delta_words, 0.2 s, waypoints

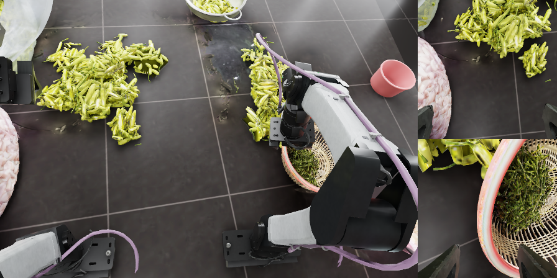R 290 600 260, 26 96 -8, 96 -27 -12, 48. L -303 414 260, -4 90 44, 100 0 9, 90. Camera 719, 12 91 40, 99 -13 0

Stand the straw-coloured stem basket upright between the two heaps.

R right 8 down 30 away 8 tipaway 2 ccw 1 open 1 L right 0
